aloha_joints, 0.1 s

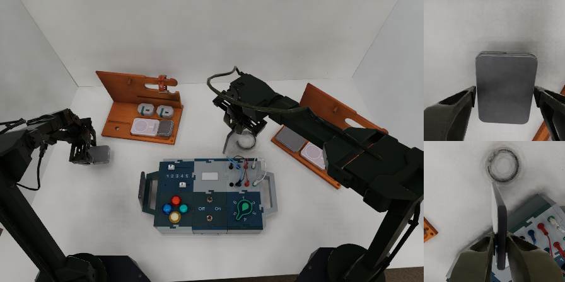R joints 34 18 1 -3 65 78, 386 -67 187, 7 1 -100, -69 -72 -5, 9. L joints 16 30 17 -4 45 -79, 384 393 59, -3 -1 -100, 100 9 -3, 62. Camera -3 -1 871, 46 0 -89, -3 -100 -2
[0.287, 0.520, 0.302, -0.064, 0.781, -1.382, 0.91, 0.599, 0.320, 0.023, -0.054, 1.135, 1.356, 0.13]

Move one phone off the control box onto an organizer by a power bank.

[0.250, 0.578, 0.188, -0.057, 0.844, -1.373, 0.74, 0.504, 0.287, 0.042, -0.033, 1.140, 1.086, 0.00]
